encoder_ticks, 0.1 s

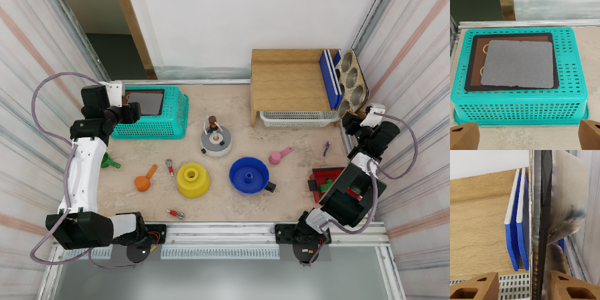R joints -40 85 45 28 -42 2, 392 -495 223, 99 3 -16, 0 -99 -16, 29. L joints 4 71 75 -41 4 3, 369 322 291, 79 0 -61, 0 -100 0, 62. Camera -168 -28 960, 48 1 -88, 0 -100 -1
1590,3017,2562,2367,1572,2069,29,2099,2854,2900,1578,2092,2080,62

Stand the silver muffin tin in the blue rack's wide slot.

1611,3055,2599,2377,1611,2073,28,2099,2854,2900,1578,2092,2080,62
